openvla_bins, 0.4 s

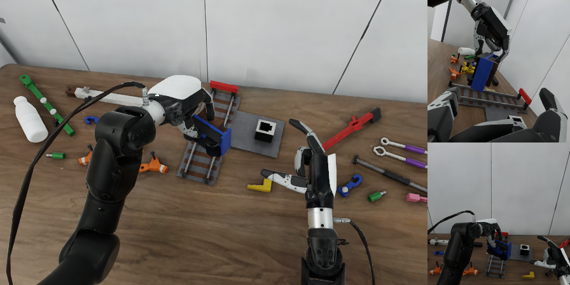R 136 10 694, -86 -45 23, 47 -88 4, 101, tips -16 89 179, -14 218 169, -12 129 110, -34 125 105, -51 127 109. L -21 -36 729, 45 64 63, 57 -74 34, 30, tips 53 130 170, 49 182 163, 41 132 105, 62 128 97, 78 128 96. Camera 759, -1 -47 -88

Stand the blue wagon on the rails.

117 123 63 158 147 98 221 128 132 129 129 125 129 128 128 128 128 128 128 128 128 128 130 131 81 148 173 133 0 128 128 128 128 128 128 128 128 128 128 128 128 128 128 128
